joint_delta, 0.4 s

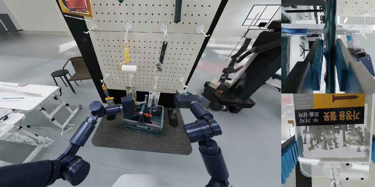R joints 117 -109 56 108 -40 -74 25, 619 -283 344, 97 -3 -24, 3 100 -1, 61. L joints -113 -111 104 -76 -69 57 -13, 599 -34 254, 26 -97 2, -4 1 100, 12. Torso joints 546. Base. Head 0 40. Camera 147 -1 727, 77 0 -64, 0 -100 1

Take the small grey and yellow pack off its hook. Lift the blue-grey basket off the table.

R476485463564471452478459 L500510518500485485499488 B500500500 E500500
